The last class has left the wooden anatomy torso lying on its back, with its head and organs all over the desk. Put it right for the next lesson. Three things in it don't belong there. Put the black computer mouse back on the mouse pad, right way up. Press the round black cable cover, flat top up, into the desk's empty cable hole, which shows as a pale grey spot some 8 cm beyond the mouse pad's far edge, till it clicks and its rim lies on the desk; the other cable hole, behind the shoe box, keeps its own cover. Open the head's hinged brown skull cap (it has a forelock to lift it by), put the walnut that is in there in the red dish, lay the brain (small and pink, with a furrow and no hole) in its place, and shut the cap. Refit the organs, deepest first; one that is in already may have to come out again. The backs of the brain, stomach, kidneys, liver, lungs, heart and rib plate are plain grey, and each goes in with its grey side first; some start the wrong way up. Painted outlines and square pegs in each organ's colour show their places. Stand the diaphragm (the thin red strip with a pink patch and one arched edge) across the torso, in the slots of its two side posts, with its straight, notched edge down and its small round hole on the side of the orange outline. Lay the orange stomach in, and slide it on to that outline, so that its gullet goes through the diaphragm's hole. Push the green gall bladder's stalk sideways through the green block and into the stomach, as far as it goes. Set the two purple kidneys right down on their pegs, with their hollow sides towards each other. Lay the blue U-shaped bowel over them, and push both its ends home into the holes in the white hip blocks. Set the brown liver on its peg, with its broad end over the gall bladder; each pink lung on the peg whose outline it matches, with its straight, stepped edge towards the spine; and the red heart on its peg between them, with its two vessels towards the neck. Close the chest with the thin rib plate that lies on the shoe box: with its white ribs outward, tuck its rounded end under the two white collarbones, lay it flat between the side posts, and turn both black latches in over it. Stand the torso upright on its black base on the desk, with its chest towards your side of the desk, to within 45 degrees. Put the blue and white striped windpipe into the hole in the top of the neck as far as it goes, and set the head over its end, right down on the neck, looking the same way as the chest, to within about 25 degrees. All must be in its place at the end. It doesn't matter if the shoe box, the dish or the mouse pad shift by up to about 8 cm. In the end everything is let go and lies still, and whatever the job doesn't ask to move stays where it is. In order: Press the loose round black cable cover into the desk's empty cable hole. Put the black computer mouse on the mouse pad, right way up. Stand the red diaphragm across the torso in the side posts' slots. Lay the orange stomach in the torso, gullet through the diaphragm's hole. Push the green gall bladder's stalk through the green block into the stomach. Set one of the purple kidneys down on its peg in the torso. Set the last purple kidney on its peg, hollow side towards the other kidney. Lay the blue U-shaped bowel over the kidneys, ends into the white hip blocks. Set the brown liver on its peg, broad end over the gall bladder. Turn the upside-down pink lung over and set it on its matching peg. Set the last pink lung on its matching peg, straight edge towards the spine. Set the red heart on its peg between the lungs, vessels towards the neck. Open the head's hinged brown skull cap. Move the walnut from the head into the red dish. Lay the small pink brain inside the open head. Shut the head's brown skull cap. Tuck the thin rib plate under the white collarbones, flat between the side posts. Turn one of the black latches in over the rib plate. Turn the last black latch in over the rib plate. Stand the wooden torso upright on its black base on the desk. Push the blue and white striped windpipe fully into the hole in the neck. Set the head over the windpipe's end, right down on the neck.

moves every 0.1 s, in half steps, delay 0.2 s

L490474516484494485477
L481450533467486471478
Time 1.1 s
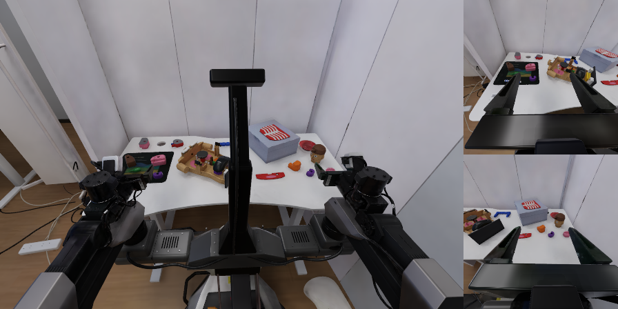C537 R590609379495509599600500505092 L426609372498509600600492503092

L485438568454484468488
L491448593448482471500
L498470616445476476500
L505482631447472482500
L545502643453486488500
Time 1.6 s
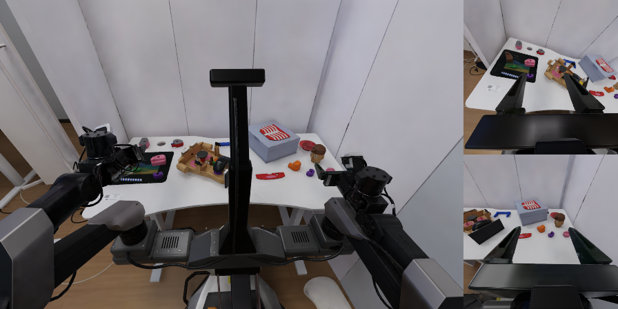C537 R590609379495509599600500505092 L421596383488533594594472522070

L552518648456482496500
L562540642462482502500
L569554634464484505500
L577570619468488509500
L576576606475488511500
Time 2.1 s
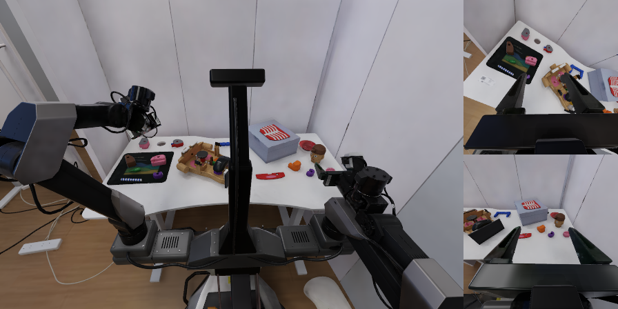C537 R590609379495509599600500505092 L427594412475558577584473548070

L580586589481490514500
L582590579485490516500
L586598566485492516500
L587602560488494516500
L585608548492496518500
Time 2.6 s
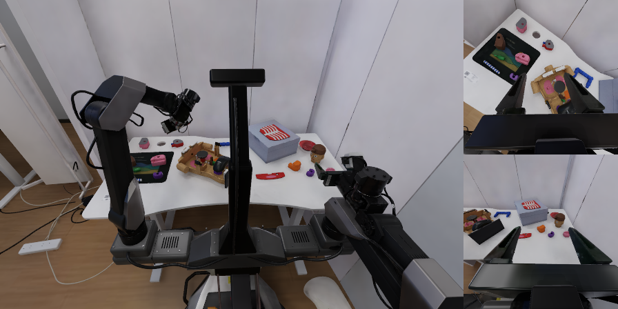C537 R590609379495509599600500505092 L443608434460564565578486561070

L583610537493496517500
L571602523495498515500
L558590515496500514500
L543572507496500511500
L534556505497500508500
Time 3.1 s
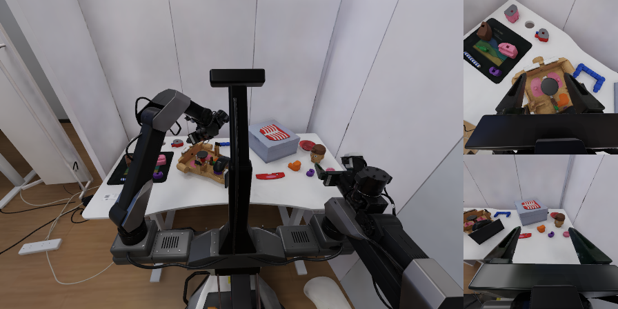C537 R590609379495509599600500505092 L460629444449560561575497566070

L524544503
L517536501500502503500
L507526499
L497524497
L496518495
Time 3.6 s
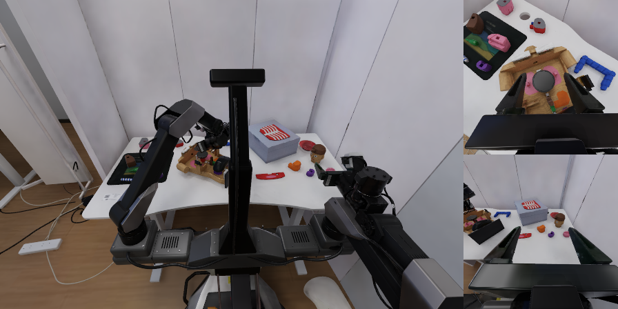C537 R590609379495509599600500505092 L466640446446558561575500566070

L497514497
L499508498
L497506497
L497504497
L497502497
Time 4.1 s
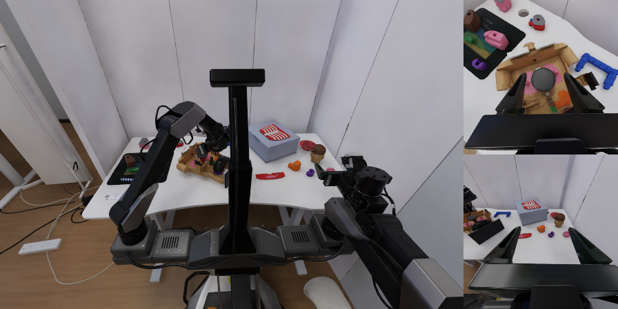C537 R590609379495509599600500505092 L467643446447558561575500566070

hold
hold
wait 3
L498516501
L497530500501498502500
L496536498
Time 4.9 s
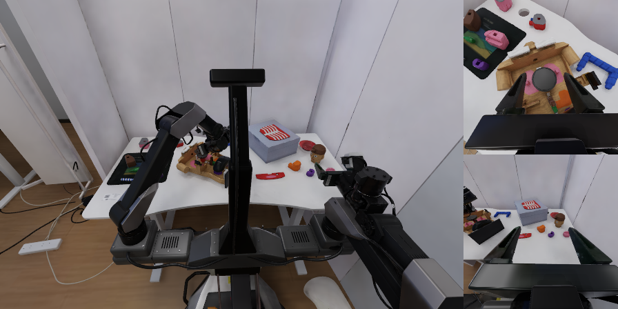C537 R590609379495509599600500505092 L466643445446558561575500566070

L496534498
L497526500
L498520501
L498514501
L497512500
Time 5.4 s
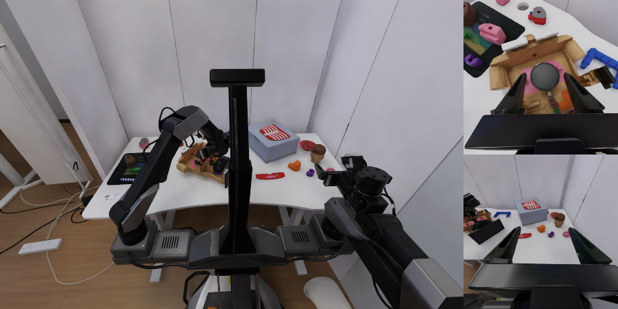C537 R590609379495509599600500505092 L466649445446557561575501566070

L497508500
L497504500
L498502501499500498476
L497500503499500498476
L497500503502500499487
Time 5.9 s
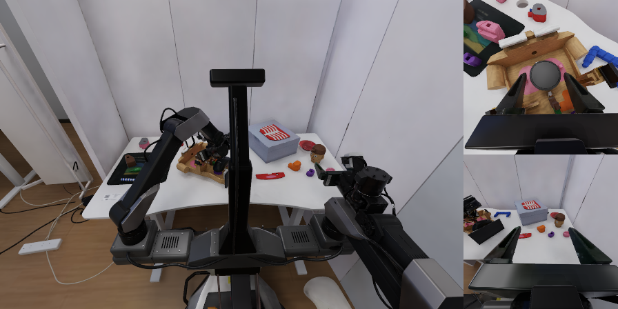C537 R590609379495509599600500505092 L466651445446558561575501566065

L497502500500500500490
L497500500500500500490
L498500501500500500490
hold
hold
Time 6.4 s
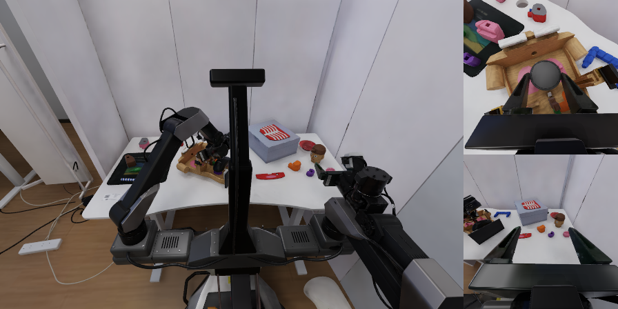C537 R590609379495509599600500505092 L466651445446558561575500566057

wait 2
L503472500
L504446502
L502422514499498498490
L498410525497496497490
L462420536485494498490
L429434543475492498490
L401464554478492496490
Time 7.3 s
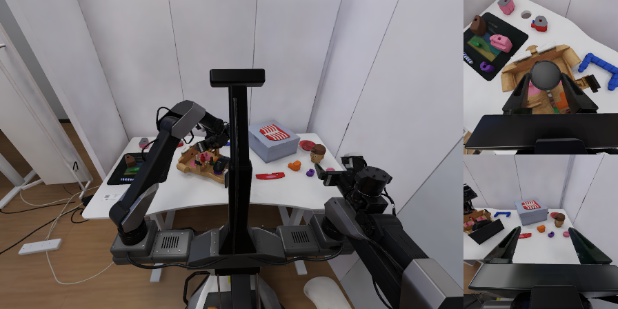C537 R590609379495509599600500505092 L465639447445561557575507566057

L394494561482492492490
L394524561486494491490
L399534564495496491490
L403544566503500492490
L403550566505502493490
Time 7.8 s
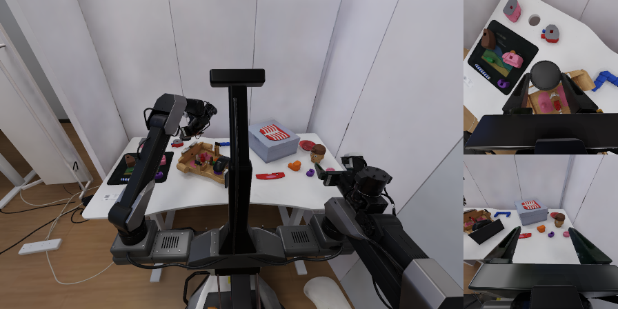C537 R590609379495509599600500505092 L444635460448573544575515564057

L401552563510502496490
L399552561514504498490
L400554553517506501490
L397554550520506504490
L407552536518506506490
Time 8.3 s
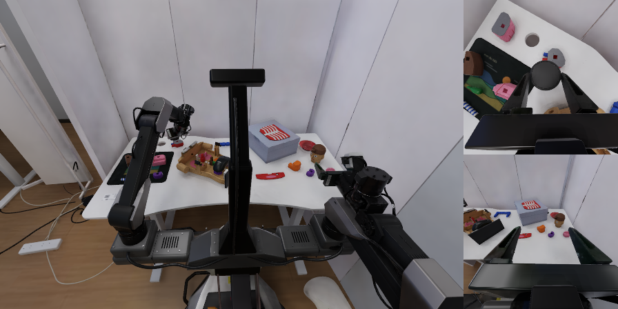C537 R590609379495509599600500505092 L422646477454571553580506560057

L417550527515504505490
L439544516512504505490
L454538511510502505490
L474536504507502502490
L487532503507502502490
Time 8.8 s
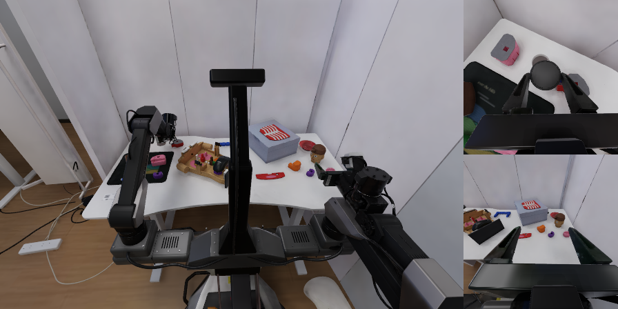C537 R590609379495509599600500505092 L404656485455560566583501555057

L496528501
L500524500
L500516500
L500512500
L500506500
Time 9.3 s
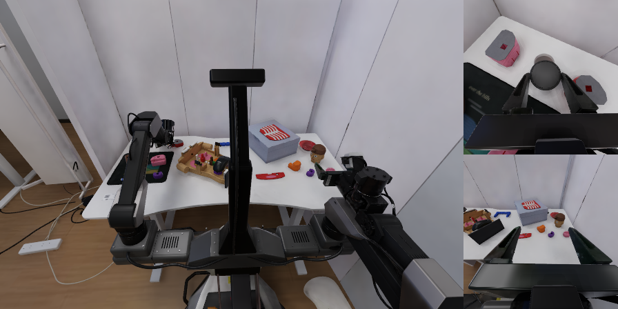C537 R590609379495509599600500505092 L401662486455557569584500554057

L500504500
hold
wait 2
L498500507496500498490
L496502511495500497490
L492498515497498497490
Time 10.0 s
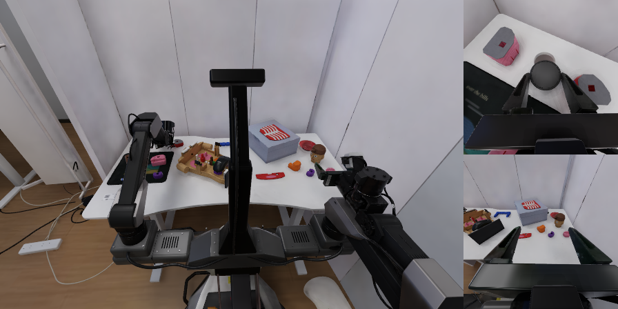C537 R590609379495509599600500505092 L401663486455558568584501554057

L491498514497498497490
L492500515496498495490
L492500512496498495490
L492500515496500495490
L492502515496500495490
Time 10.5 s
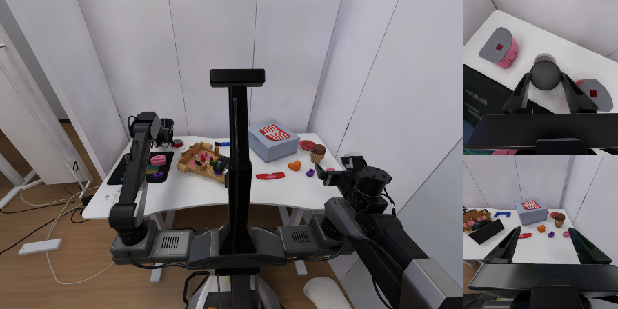C537 R590609379495509599600500505092 L399664488457562565584502554057

L491502514497498497490
L492502512496498495490
L492502512496498495490
L491500514497498497490
L491502514496498495490
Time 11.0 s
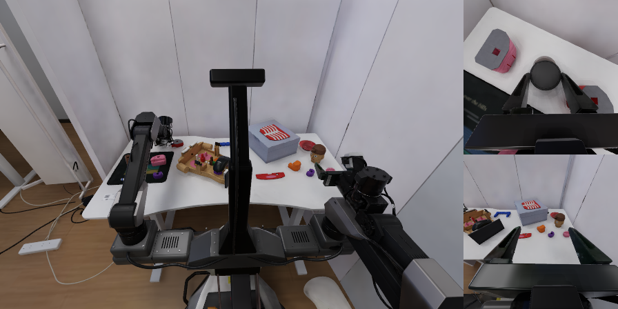C537 R590609379495509599600500505092 L398664491459566563584501554057

L492504515496500495490
L493502514497500497490
L495508507
L497512503
L498512501
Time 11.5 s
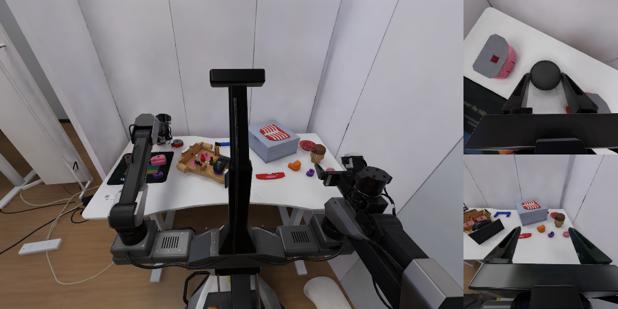C537 R590609379495509599600500505092 L396665493461569560584501554057

L498510501
L498506504
L498504507
L497502508504500502490
L498500510510500505490
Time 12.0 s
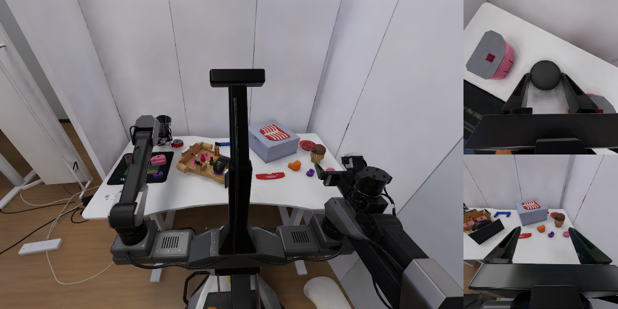C537 R590609379495509599600500505092 L396667494461570560584501554057

L501502504512500508490
L504504499512500508490
L506502498514500509490
L506500498514500509490
L506500498508500506490
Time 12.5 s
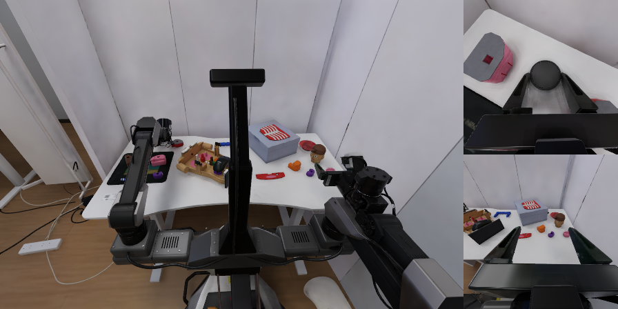C537 R590609379495509599600500505092 L395668495457562566584500554057

L506500498
L504500499
L504500499
L506500500
L506500500
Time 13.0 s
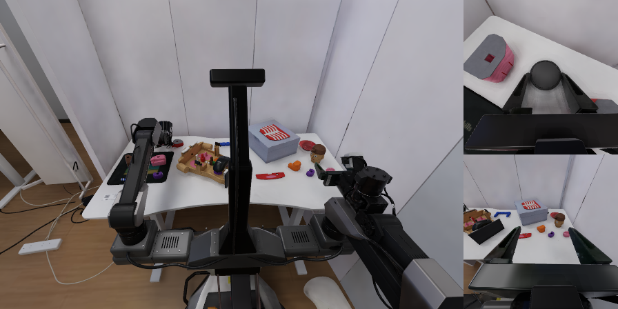C537 R590609379495509599600500505092 L395668495455557569584500554057

L504500502
hold
hold
L503500500500500500516
L502500499500500500516
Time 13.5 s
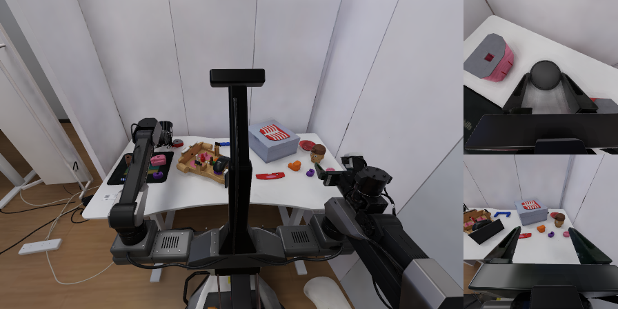C537 R590609379495509599600500505092 L395668495455557569584501554057

L500498500500500500511
hold
hold
hold
hold
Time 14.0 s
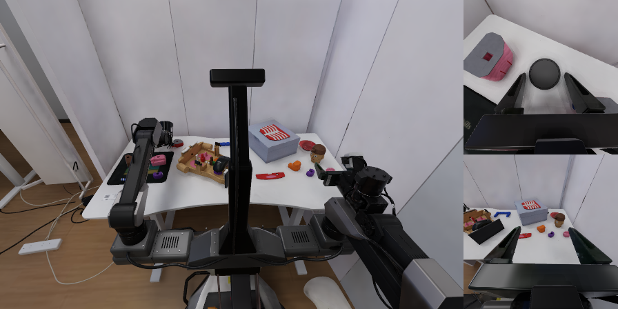C537 R590609379495509599600500505092 L396668495455557569584501554072

L497494500
L499488498
L500482500
L500482500
L498484501
L498484501
L498482501
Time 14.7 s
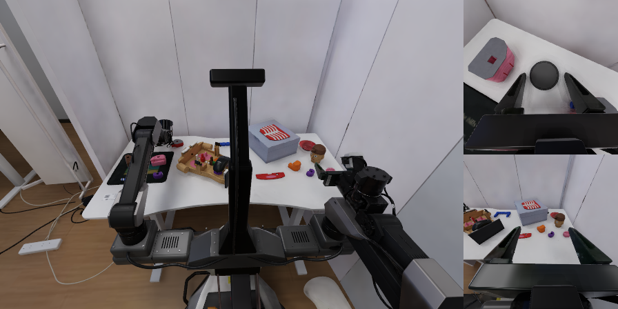C537 R590609379495509599600500505092 L396666495455557569584501554072

L498478501
L498478504
L500486503502500499460
L498492501502500499460
L498496501502500499474
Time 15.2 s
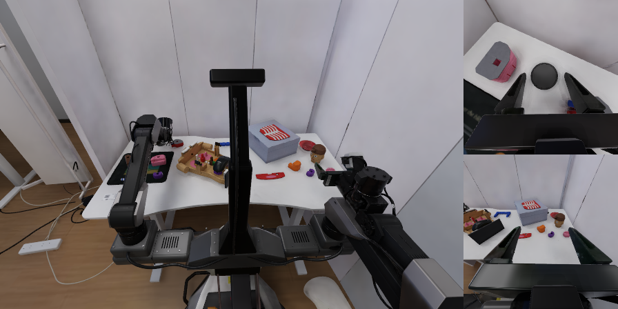C537 R590609379495509599600500505092 L396663494455558568584501554065

L498496501500500500493
hold
hold
hold
L500504500
